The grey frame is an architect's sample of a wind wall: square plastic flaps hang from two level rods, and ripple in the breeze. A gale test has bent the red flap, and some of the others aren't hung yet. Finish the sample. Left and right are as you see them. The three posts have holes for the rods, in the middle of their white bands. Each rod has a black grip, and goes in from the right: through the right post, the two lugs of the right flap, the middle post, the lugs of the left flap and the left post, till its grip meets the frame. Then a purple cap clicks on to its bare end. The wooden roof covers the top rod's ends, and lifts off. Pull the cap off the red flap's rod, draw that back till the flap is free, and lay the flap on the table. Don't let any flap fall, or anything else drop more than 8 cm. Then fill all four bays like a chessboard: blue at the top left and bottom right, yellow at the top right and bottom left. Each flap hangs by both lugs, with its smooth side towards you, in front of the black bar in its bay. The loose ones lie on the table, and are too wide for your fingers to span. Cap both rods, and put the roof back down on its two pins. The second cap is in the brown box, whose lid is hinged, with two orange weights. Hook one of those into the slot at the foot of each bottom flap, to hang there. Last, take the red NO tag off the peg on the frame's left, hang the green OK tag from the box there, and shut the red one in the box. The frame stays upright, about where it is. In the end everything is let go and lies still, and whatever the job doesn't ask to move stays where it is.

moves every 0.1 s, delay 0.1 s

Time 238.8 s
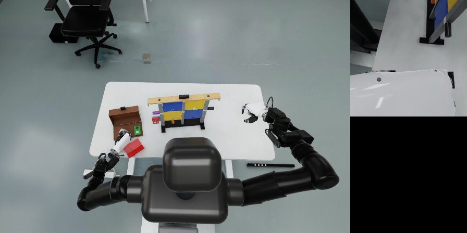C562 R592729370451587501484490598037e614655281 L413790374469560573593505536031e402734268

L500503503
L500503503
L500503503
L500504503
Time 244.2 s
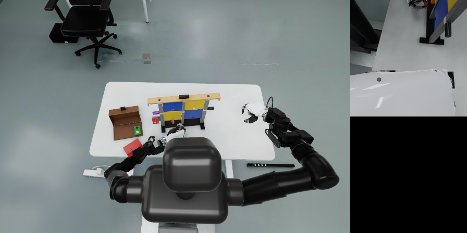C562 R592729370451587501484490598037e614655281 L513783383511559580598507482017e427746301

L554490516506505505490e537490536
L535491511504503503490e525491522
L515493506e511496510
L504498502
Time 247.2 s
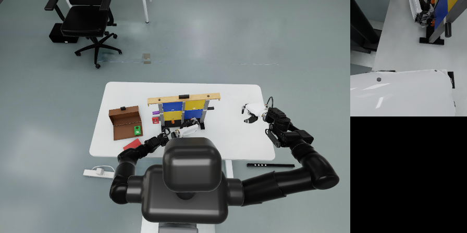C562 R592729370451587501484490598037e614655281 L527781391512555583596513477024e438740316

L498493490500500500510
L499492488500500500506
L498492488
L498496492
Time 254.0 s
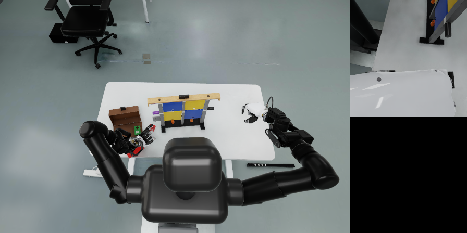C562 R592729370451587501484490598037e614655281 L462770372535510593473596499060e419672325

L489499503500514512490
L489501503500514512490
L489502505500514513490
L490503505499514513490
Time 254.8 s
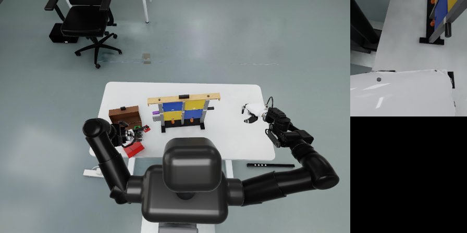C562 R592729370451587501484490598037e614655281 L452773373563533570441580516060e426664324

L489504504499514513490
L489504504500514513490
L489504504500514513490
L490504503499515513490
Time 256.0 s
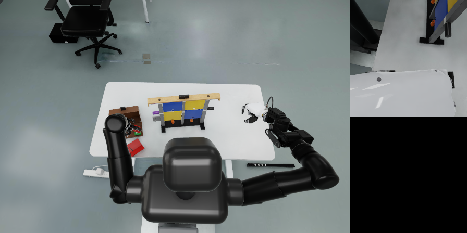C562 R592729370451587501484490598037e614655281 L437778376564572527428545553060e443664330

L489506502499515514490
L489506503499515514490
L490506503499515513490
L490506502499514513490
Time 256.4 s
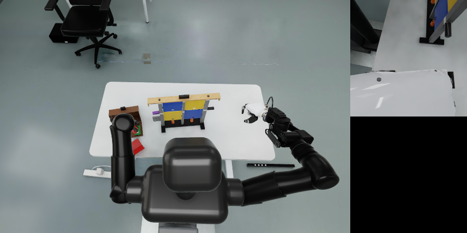C562 R592729370451587501484490598037e614655281 L431780377552585512434531569060e450667332

L490506502498514513490e507507503
L490506502498515513490e504507503
L488506503499514512490
L488506501499513512490
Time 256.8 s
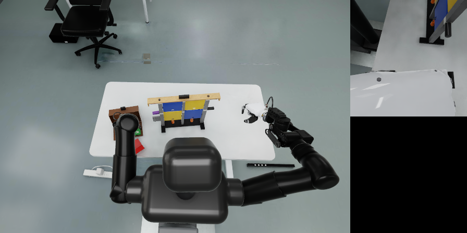C562 R592729370451587501484490598037e614655281 L427782377539592501444523579060e453670333

L495505501499508508490
L496504501499508507490e498504502
L493504502499510509490e495504502
L491504502500508508490
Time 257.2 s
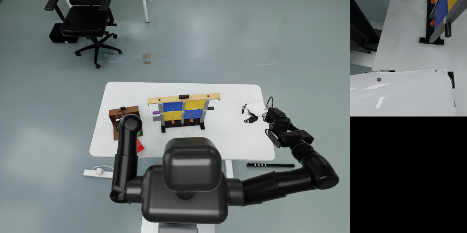C562 R592729370451587501484490598037e614655281 L424783378524597494454516588060e456673334

L493504501500507507490
L494504501499508507490
L495504500499508507490e496504502
L495503501499507506490e492503502
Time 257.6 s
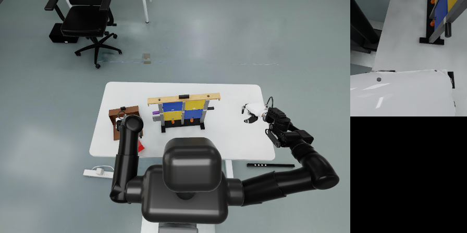C562 R592729370451587501484490598038e614655281 L421784378515599492462513592060e456675334

L493503500500504505490
L494503500500505505490
L496503500499505504490
L497503500499505504490e493502501
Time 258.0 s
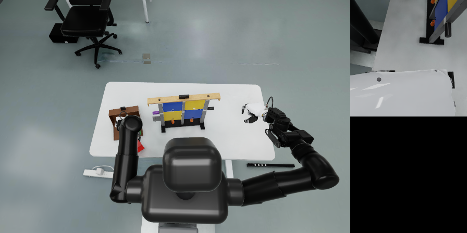C562 R592729370451587501484490598038e614655281 L419785379507599491468511594060e455676335

L497503501500505504490e491502501
L494502501500503504490
L495502500500504504490
L497502501500505504490
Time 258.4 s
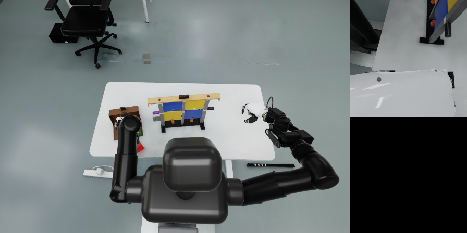C562 R592729370451587501484490598038e614655281 L418786379501599490474510596060e453677335

L497503500499505504490e493503501
L496503499499505505490e491502501
L493502500500503504490
L496502500500503504490
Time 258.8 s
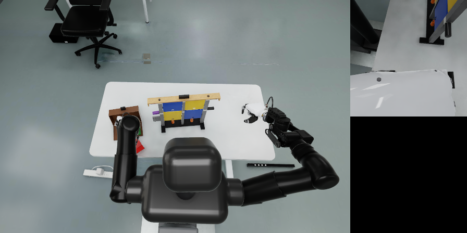C562 R592729370451587501484490598038e614655281 L416786379493599489480510598060e452678335

L497502500500503503490
Le494501500
Le493499500
L498501499
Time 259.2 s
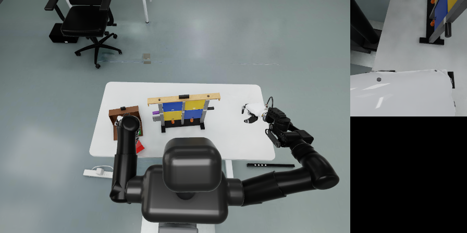C562 R592729370451587501484490598038e614655281 L416787379490599489484509598060e452679336

hold
hold
L500506499
L500511499
L501514500
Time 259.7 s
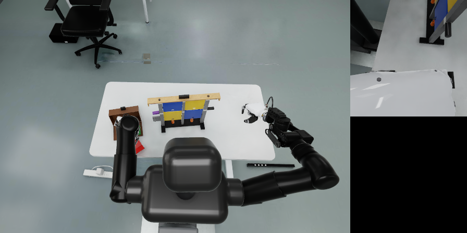C562 R592729370451587501484490598038e614655281 L415788379490599489483509598060e451680336

L501512500
L501510500e493508501
L501509500e492507501
L498505500
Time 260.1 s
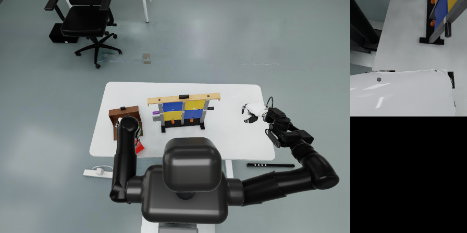C562 R592729370451587501484490598038e614655281 L416793379490599489483509598060e450684337

hold
L501500501500500500521
L501500501500500500521
L501500501500500500517
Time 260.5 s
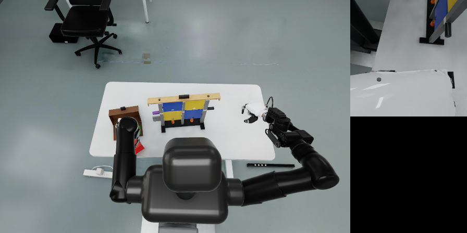C562 R592729370451587501484490598038e614655281 L415793379490599489483509598069e449685337

L501500501500500500505
hold
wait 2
L501494501
L500488500
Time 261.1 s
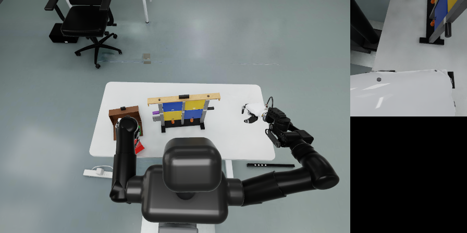C562 R592729370451587501484490598038e614655281 L415793379490599489483509598072e449683337

L500484500
L499484501
L500484501
L499486501
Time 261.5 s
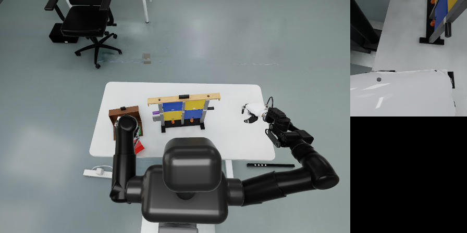C562 R592729370451587501484490598038e614655281 L415788379490599489483509598072e449679336

L499491501
L499496500
hold
hold
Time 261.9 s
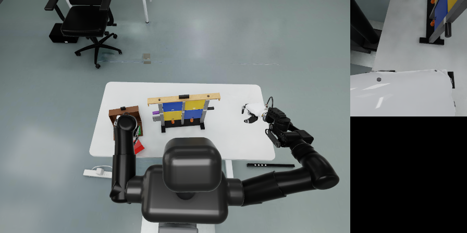C562 R592729370451587501484490598038e614655281 L415785379490599489483509598072e449677335

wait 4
L506501501501500495500
L512502502503500489500
L513502502503500488500
L511501501503499488505
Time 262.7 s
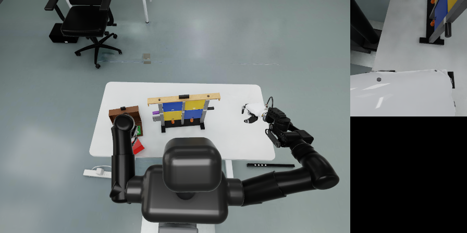C562 R592729370451587501484490598038e614655281 L419785379499600491484509598072e446676334

L513501502503499487505
L511501501503499488500
L510502501503499490500
L510503500502499490500
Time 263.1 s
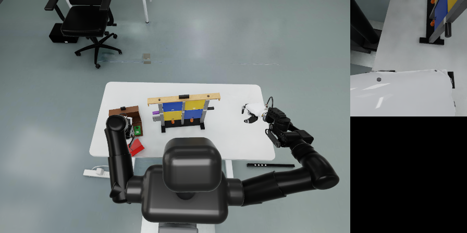C562 R592729370451587501484490598038e614655281 L424786381516599496485506599074e439674333

L510503500502500490500e479502496
L507502500502499492500e480502496
L504502499501498493506
L505502499501499493506
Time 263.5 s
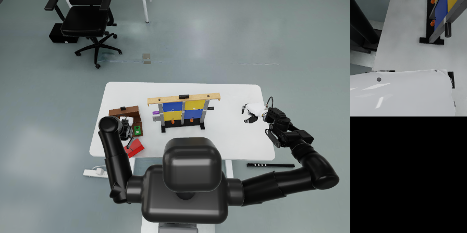C562 R592729370451587501484490598038e614655281 L428786381528596499486505599075e433675332

L506502500501500493500
L505502501501500494500
L504501502502499495500
L504501501502499496500
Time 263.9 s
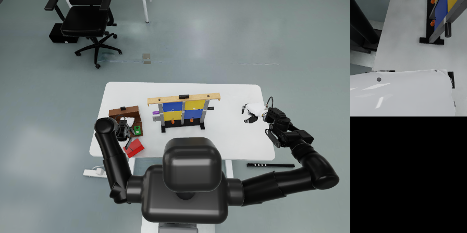C562 R592729370451587501484490598038e614655281 L431787381537593500487505599078e429676331

L503501500501499497500e487504496
L503502499500500496500e485504495
L499502498500499496500
L501502500501499496500
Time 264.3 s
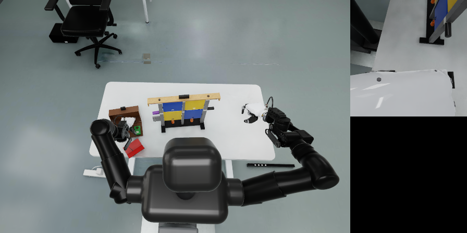C562 R592729370451587501484490598038e614655281 L432787381542591502487504599078e425677329

L504501502501499496500
L503501501501499497500
L503501501501500497500
L504501500501500496500e487506495
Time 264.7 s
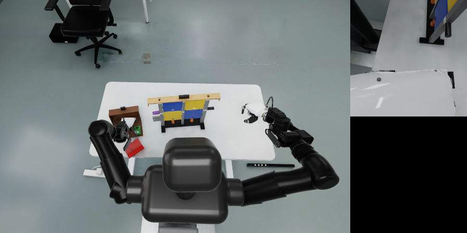C562 R592729370451587501484490598038e614655281 L434787382546589503487503599078e423678329

L503501501501499496500e485506494
L498503499500498497500
L500503499500499497500
hold
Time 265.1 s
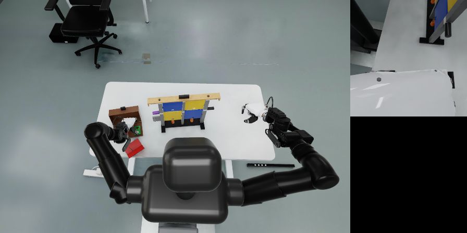C562 R592729370451587501484490598038e614655281 L436788382551586504487503599078e419680327

hold
hold
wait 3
L500505501
L500511501
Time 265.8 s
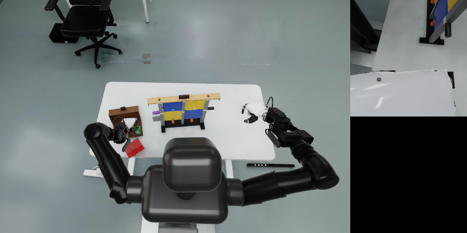C562 R592729370451587501484490598038e614655281 L436788382552585505486503599078e418681327

L500511499
L501511498
L501510499
L501507499500500500486e495508499
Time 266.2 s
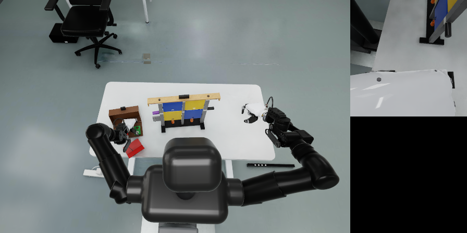C562 R592729370451587501484490598038e614655281 L435792382552585505486502599078e418684328

L501503499500500500486e495504498
L497502498499500501494
L498501498
hold
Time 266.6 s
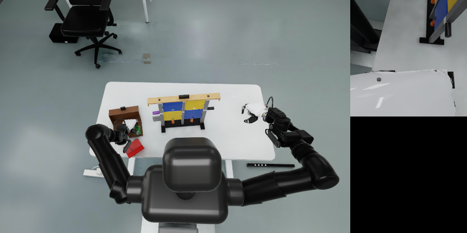C562 R592729370451587501484490598038e614655281 L436793382552585505486503599068e418686328

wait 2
L500503499
L500505499
L500504500500500500460
L501502500500500499460
L501501500500500499460
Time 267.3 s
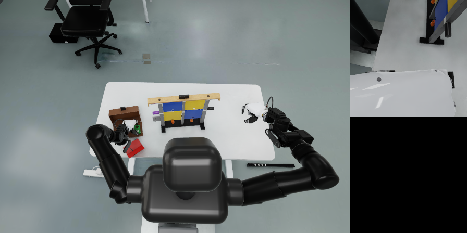C562 R592729370451587501484490598038e614655281 L435794382551586505486503599059e418686328

L500501500500500500460
L500501500500500500460
L500495500
L500489500
